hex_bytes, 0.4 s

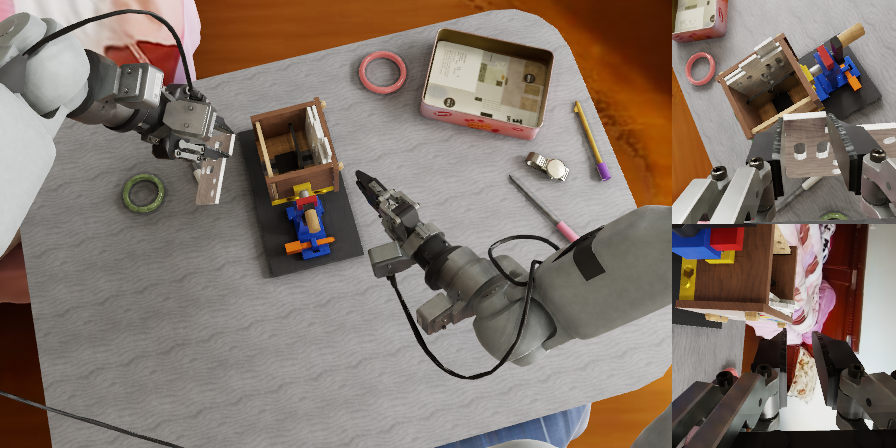R 37 1029 419, -59 25 77, -15 -97 20, 20. L -146 941 436, 49 86 12, -16 23 -96, 27. Camera 1254, 0 95 33, 100 0 0

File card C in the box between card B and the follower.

7FF7FF8007FD8017F8CF094B61B86887F9C062CFFF
